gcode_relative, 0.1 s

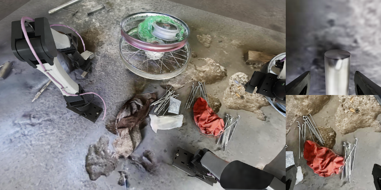R 284 -358 311, 46 0 -89, 0 -100 1, 90. L 221 474 12, 15 2 -99, 1 -100 -2, 53. Camera -87 -87 714, 39 19 -90, 45 -89 0

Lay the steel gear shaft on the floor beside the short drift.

T2 G91 G1 X0.2 Y0.1 Z2.1 A0.0 B0.0 C-0.4 S53.9
